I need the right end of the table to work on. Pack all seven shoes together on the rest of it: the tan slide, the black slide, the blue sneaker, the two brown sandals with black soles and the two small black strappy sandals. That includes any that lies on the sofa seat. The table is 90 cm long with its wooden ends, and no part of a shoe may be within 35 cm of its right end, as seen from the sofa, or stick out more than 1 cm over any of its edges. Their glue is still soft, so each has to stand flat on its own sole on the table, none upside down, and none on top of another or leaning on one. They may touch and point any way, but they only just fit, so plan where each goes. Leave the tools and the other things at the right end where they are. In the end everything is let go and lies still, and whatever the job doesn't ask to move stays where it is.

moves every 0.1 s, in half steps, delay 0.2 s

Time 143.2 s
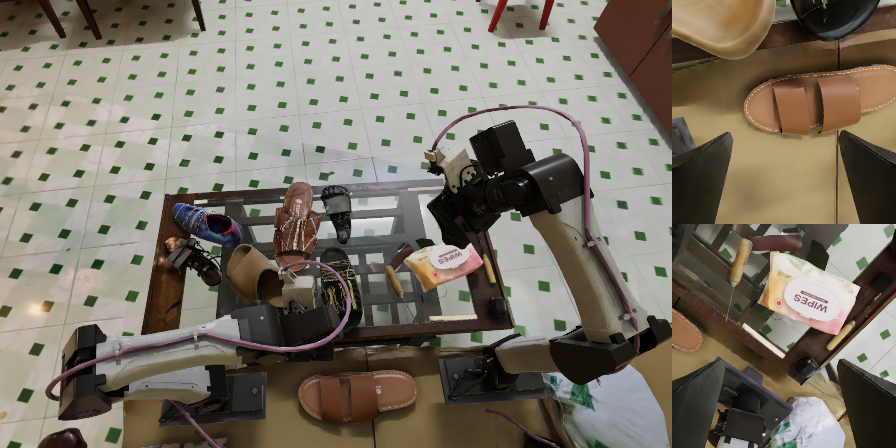C561 R564671347473589538580498560083 L490718295520591536598480497078

R624484539500572500500 L573590436496484496500
R614492540498566500500 L561582443498488498500
R586496531496550500500 L544562460500490498500
R566494527498538500500 L537540472500492496500
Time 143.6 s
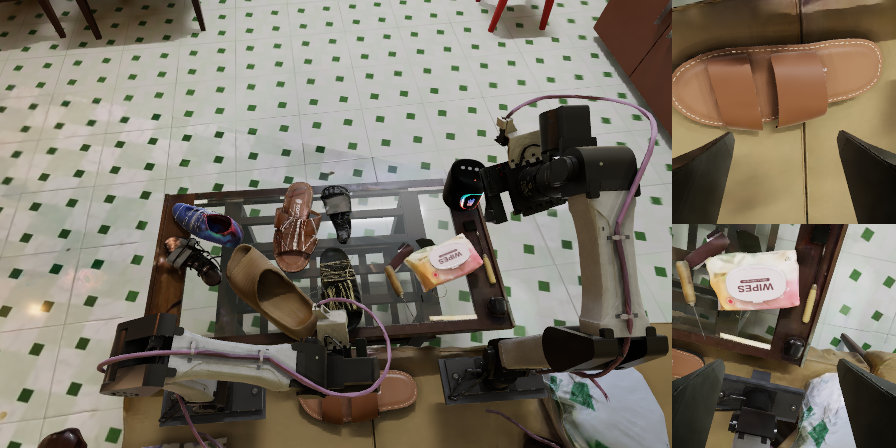C561 R586668353490588546598500521083 L506733282522592533597477500078

R535490516500520498500 L523514489502492496500
R517490509502510498500 L514504497504494496500
R506490506 L508500500504496496500
R504490506 L506500502
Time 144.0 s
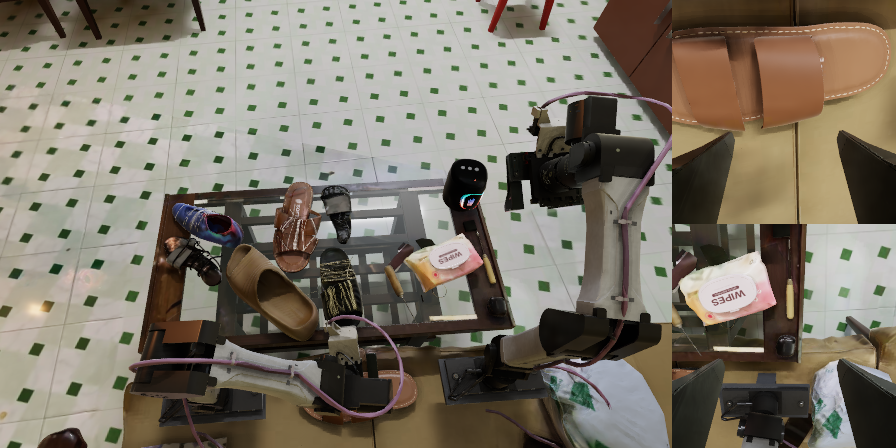C561 R594669356497589545600501506083 L509738278521592533597476503078

R504490506 L504500502
R504490506
R504492506
R502498504
